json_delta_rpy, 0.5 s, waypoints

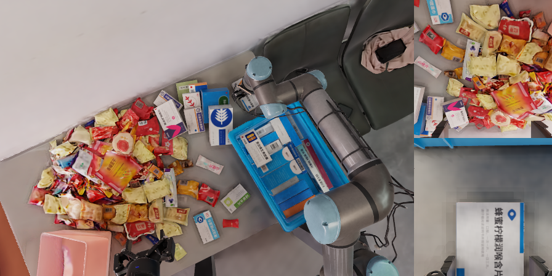R 757 -99 29, 0 -1 -100, -22 97 -1, 81. L 376 361 416, 46 0 -89, 0 100 0, 88. Camera 498 158 1248, 10 -4 -99, -29 -96 1

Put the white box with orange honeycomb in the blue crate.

{"right": {"position": {"x": -0.7, "y": -1.9, "z": -13.1}, "grip": 0.80}}
